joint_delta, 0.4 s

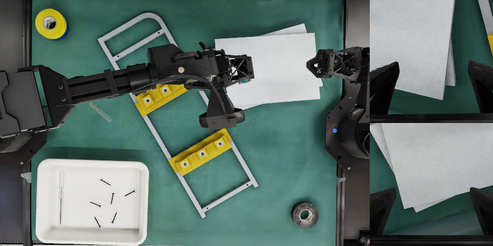R joints -58 -34 56 16 52 -157, 161 -318 136, 11 32 -94, -4 95 32, 70. L joints 14 35 -24 -3 65 95, 134 -82 113, 2 -26 -97, -16 95 -26, 70. Camera 33 20 884, -2 -2 -100, 2 -100 2

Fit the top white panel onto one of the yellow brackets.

R454642500532457369500 L508556451499487553500
